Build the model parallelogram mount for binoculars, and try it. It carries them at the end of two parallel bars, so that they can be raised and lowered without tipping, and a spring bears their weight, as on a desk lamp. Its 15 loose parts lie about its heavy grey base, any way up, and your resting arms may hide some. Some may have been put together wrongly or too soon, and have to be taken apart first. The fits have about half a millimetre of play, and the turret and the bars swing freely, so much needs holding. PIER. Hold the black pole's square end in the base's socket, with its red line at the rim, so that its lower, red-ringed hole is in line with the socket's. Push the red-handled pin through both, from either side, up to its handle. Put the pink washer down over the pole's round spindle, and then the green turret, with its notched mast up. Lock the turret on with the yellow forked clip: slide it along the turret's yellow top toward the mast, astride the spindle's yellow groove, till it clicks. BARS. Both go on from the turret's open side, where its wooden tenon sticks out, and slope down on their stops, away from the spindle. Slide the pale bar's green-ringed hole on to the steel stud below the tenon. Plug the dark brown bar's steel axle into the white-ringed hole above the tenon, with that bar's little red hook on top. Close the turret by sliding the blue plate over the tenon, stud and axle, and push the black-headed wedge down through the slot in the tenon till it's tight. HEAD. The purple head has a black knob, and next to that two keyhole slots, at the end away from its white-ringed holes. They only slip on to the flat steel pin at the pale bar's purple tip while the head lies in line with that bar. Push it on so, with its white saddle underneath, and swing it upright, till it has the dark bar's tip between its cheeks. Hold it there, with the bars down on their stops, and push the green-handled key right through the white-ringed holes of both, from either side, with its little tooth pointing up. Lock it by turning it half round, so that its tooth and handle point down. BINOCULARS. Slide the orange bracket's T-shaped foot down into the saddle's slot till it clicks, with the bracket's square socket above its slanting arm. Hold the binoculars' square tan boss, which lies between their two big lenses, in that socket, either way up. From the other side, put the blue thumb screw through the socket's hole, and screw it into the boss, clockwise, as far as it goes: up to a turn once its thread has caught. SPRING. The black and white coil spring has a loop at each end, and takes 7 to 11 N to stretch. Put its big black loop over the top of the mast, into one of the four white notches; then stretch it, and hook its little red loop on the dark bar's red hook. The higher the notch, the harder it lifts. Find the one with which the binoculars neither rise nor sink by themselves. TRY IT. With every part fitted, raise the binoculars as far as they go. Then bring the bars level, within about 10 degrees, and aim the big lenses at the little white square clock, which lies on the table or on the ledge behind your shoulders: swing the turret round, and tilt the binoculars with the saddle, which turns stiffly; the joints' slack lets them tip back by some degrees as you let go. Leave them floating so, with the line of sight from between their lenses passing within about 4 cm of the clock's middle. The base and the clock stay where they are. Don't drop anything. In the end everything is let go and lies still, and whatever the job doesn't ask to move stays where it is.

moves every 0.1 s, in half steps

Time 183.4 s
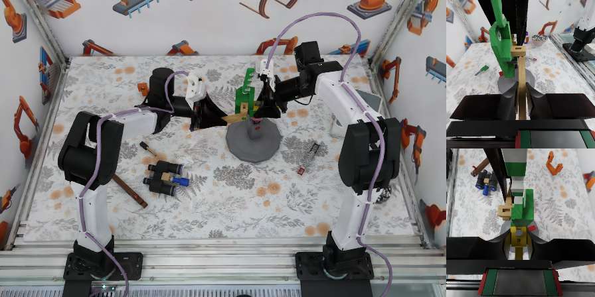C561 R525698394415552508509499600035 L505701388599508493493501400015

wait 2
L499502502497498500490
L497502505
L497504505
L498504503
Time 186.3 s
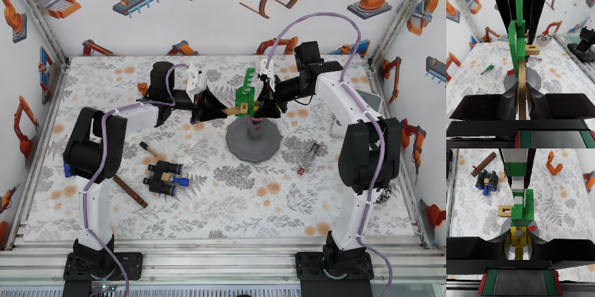C561 R525698394415552508509499600035 L506701395600507495495501400016

L498502506
L498502503
hold
L498502503
L498502503
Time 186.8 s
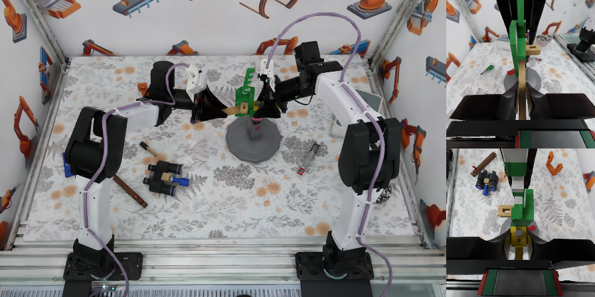C561 R525698394415552508509499600035 L506701396600507495495500400016

hold
hold
hold
hold
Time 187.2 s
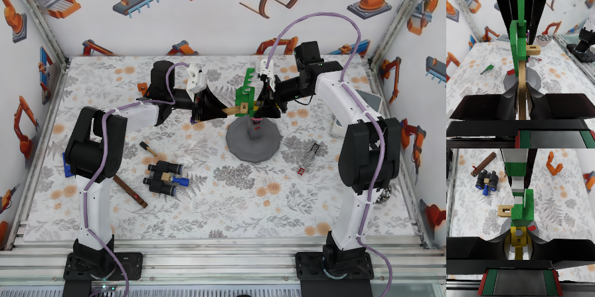C561 R525698394415552508509499600035 L506701396600507495495500400016

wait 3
L499504502501498496490
L500506503500498490490
L502508504500498486490
L503508502503498482490
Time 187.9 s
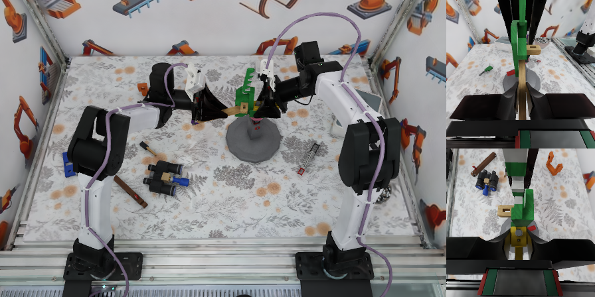C561 R525698394415552508509499600035 L506702396600503493493498400016

L502504501504498488490
L500502500503496492490
L500502500502494497490
L500502500502494497490
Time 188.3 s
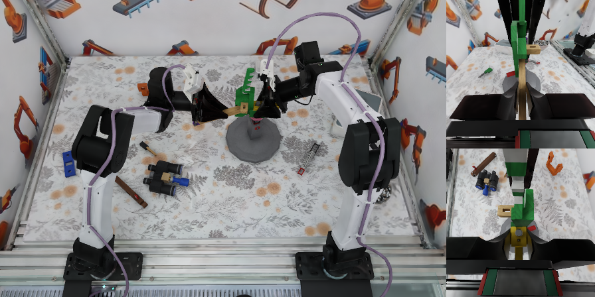C561 R525698394415552508509499600035 L506702396600499492492498400016

L500502500503494500490
hold
hold
hold
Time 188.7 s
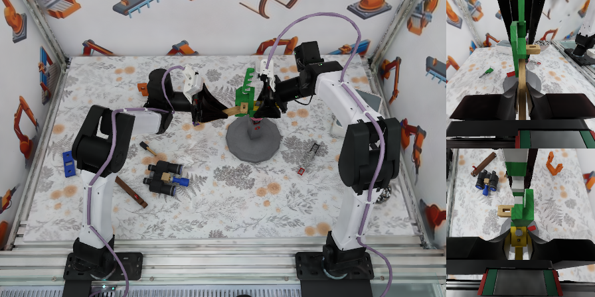C561 R525698394415552508509499600035 L506702396600498493493499400016

hold
hold
hold
L500502500499498502514
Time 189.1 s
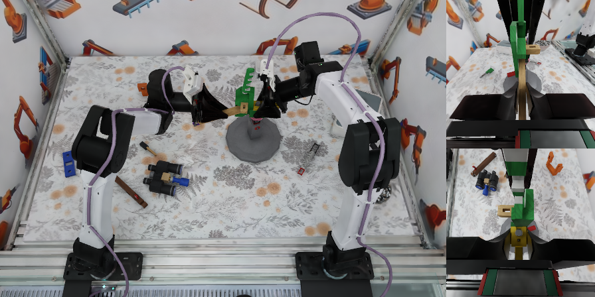C561 R525698394415552508509499600035 L506702396600498494494500400016

L500502500499498502514
L500502500497498500512
L501492496
L502486494504506498500
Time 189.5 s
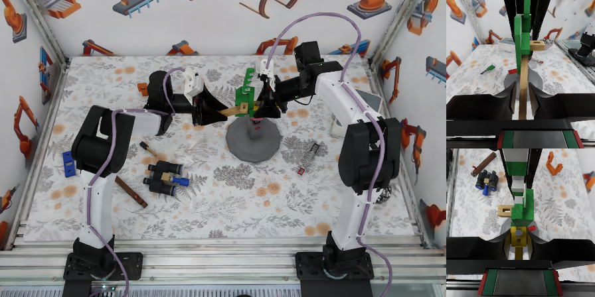C561 R525698394415552508509499600035 L506704397600500498498498400028

L502486494504508498500
L493486493504508498500
L483488496504506498500
L476488496504506498500
L472488495504506498500
L471488492504508498500
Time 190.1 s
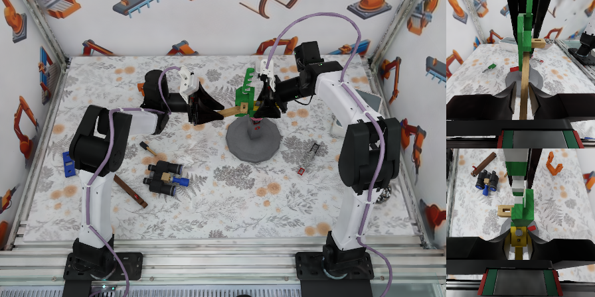C561 R525698394415552508509499600035 L502705398600499498498497400028

L470488491504506498500
L472486491504506498500
L475486490504506498500
L479482488507506497500
